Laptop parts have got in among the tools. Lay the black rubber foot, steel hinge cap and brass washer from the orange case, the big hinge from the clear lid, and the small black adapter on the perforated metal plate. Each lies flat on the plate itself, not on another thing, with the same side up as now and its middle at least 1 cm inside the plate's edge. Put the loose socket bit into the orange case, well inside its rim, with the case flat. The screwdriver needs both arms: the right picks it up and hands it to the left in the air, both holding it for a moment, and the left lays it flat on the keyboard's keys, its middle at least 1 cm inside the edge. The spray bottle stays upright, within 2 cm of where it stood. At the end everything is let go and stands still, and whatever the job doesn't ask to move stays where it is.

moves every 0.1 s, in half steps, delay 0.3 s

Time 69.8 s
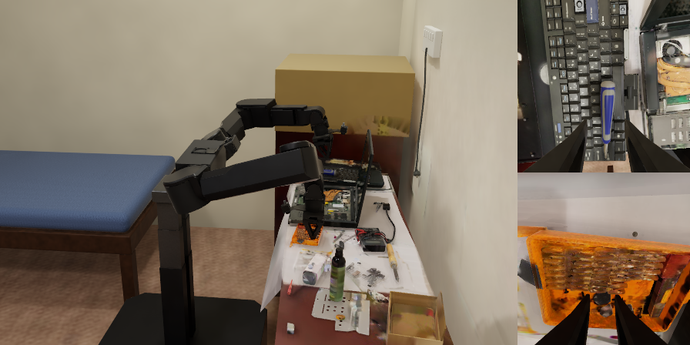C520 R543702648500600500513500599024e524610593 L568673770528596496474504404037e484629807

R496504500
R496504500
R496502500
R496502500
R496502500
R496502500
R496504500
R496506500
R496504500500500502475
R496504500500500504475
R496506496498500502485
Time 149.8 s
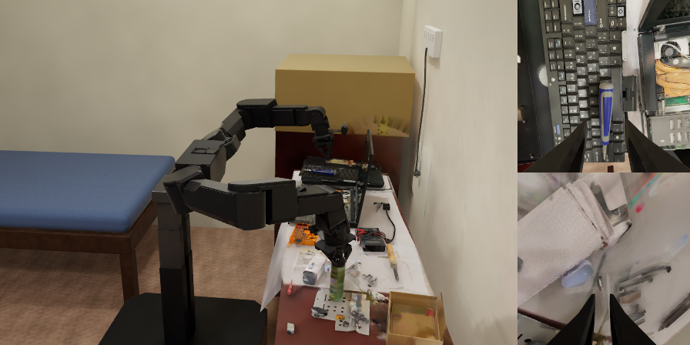C520 R557697589520597513581476553014e491621548 L569673769528596496473504404037e485629806

R492516499
R494514499
R494512499
R494512499
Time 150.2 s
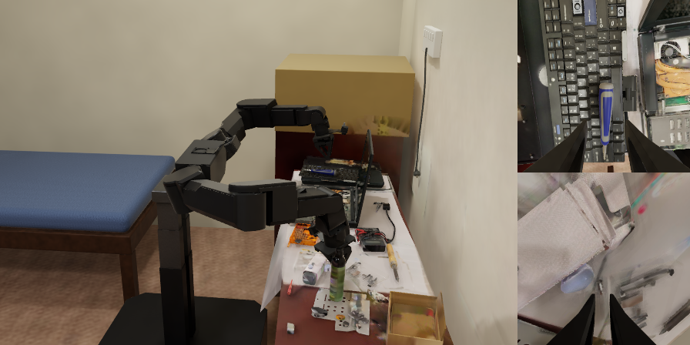C520 R557698589520597513581476553014e491621548 L569673769528596496473504404037e485629806

R494514499
R496510498
R498504500
hold
hold
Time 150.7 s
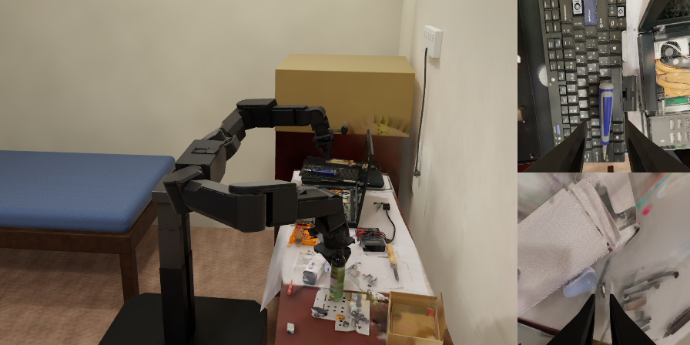C520 R557700589519597514581476553014e491622548 L569673769528596496473504404037e485629806

R498504504
R495506507
R493508509
R493508511
R497510506
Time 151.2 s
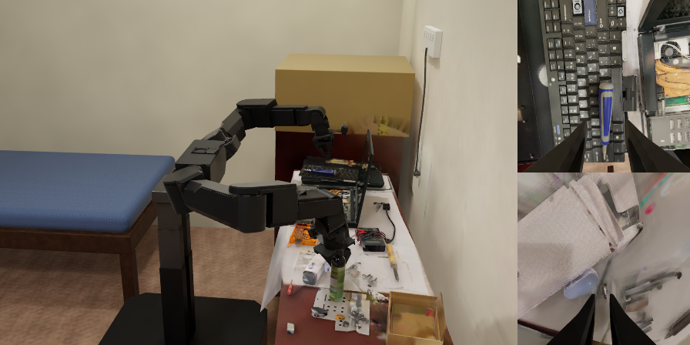C520 R557700589519597513581477553014e492622548 L569673769528596496473504404037e485629806

R496510504
R496506502
R496504502
hold
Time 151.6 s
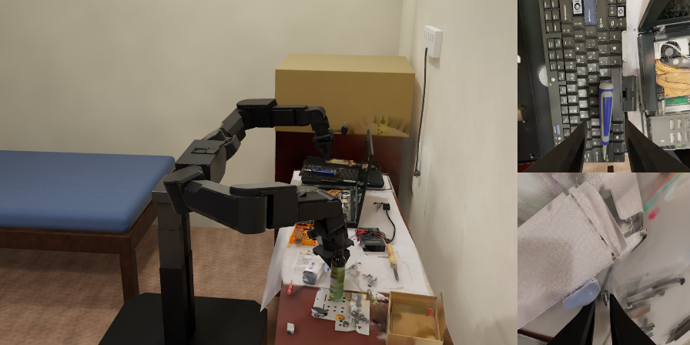C520 R556702590520597513581476554014e492623548 L569673769528596496473504404037e485629806

hold
R498502500500500504486
R498504500500500504486
R502502500498500502495
R498504500498500502495
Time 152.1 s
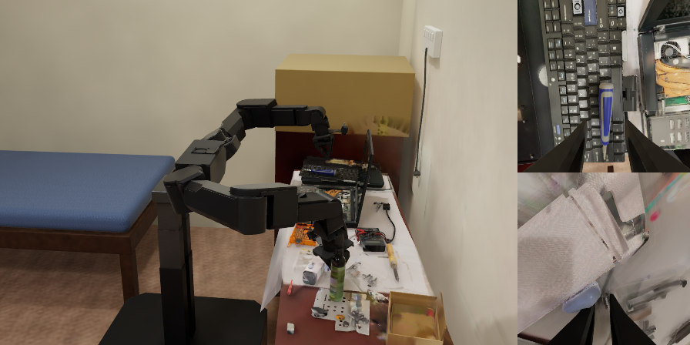C520 R556702590519597513581477554010e492623548 L569673769528596496473504404037e485629806

R498504502500500502495
R498504502
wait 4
R500492498
R501482494
R502460496
R506442499
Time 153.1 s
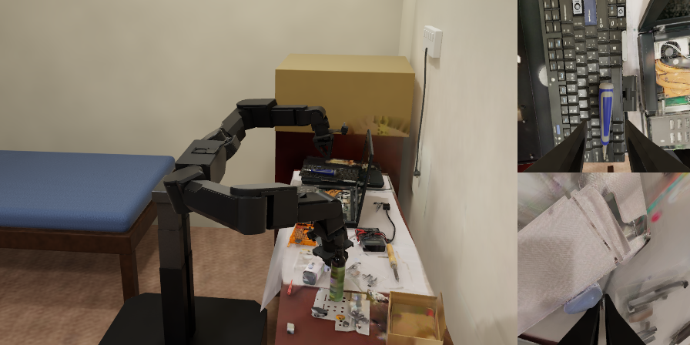C520 R556702590519597513581477554005e492623548 L569673769528596496473504404037e485629806

R518440532499490492495
R526452563501482492495
R522468568501480494495
R520472568501480494495
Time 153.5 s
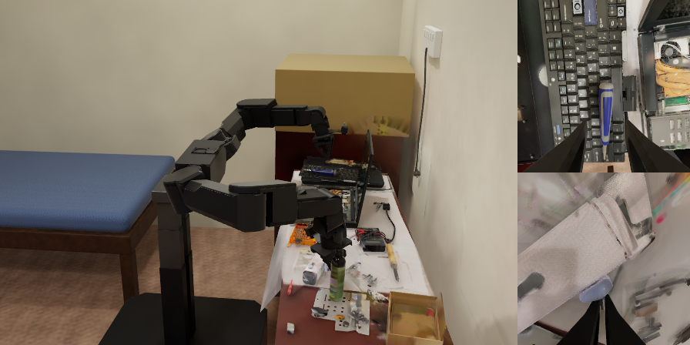C520 R553700589514598512582481554005e491622548 L569673769528596496473504404037e485629806

R516478571500478496495
R518482580500474496495
R512482583501474494495
R501486580501474494495
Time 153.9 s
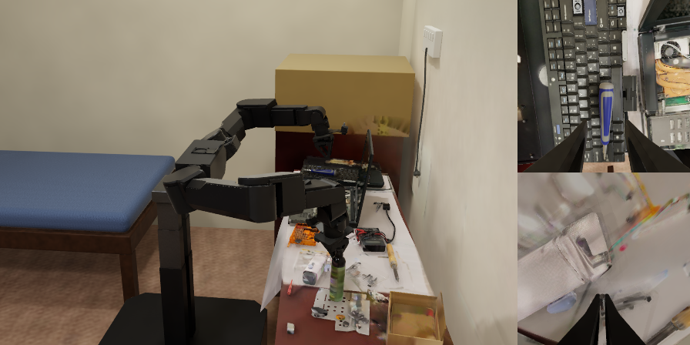C520 R556696601513598515575480563005e498618554 L569673769528596496473504404037e485629806

R493492577500474496495
R485492578500474496495
R479490579502474498495
R473490576502474498495
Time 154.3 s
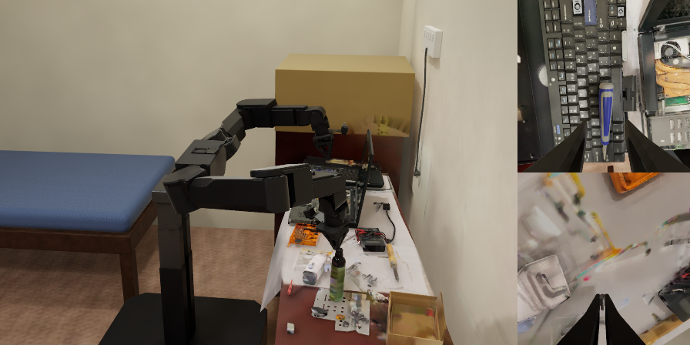C520 R557695615512598517564479574005e505616561 L569673769528596496473504404037e485629806

R465490575502474498495
R456490574502474500495
R454490570502474498495
R459496565502476498495
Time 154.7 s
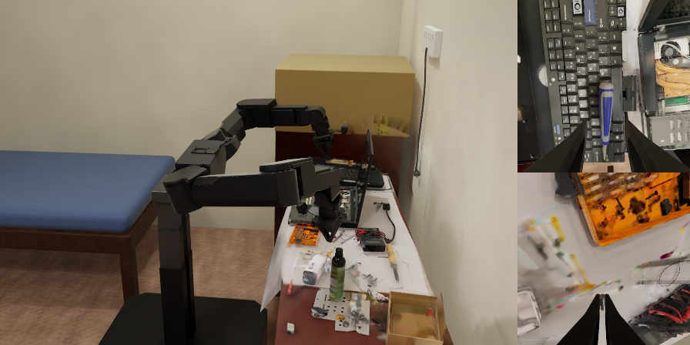C520 R554695627510598518553479582005e510615567 L569673769528596496473504404037e485629806

R462500555502480500495
R469502546502484500495
R474502537502486498495
R483496526502490498495
